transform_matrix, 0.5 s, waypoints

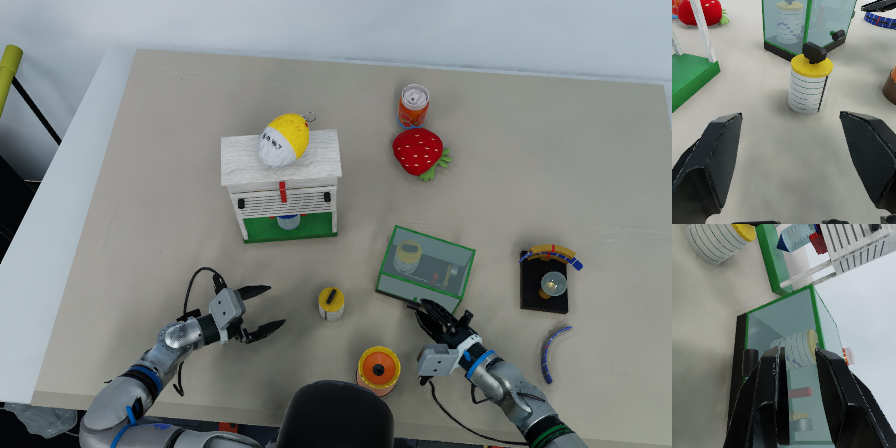R 281 -121 96, 70 67 -23, 45 -18 88, 22. L 276 140 73, 49 -84 -25, -86 -51 1, 63. Camera -34 12 1058, 44 3 -90, 7 -100 1
right matrix: -0.548 0.450 0.705 0.281 0.719 -0.176 0.672 -0.121 0.427 0.875 -0.227 0.096; gripper: 0.022
left matrix: 0.136 -0.861 0.489 0.276 -0.211 -0.508 -0.835 0.140 0.968 0.011 -0.251 0.073; gripper: 0.063

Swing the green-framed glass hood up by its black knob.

right matrix: -0.603 0.330 0.726 0.274 0.744 -0.094 0.661 -0.132 0.286 0.939 -0.189 0.049
left matrix: 0.137 -0.860 0.492 0.277 -0.211 -0.510 -0.834 0.141 0.968 0.010 -0.251 0.073; gripper: 0.062
